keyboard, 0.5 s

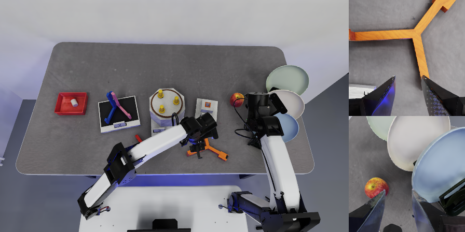R 365 706 350, 49 68 55, 53 27 -81, 30. L 127 858 261, 22 97 8, 16 5 -99, 31. Camera 942, 3 91 41, 100 -3 0

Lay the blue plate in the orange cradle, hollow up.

R> d23 f21 w7 i1 e17 j5 L> a129 r12 w37 i1 e22 j7
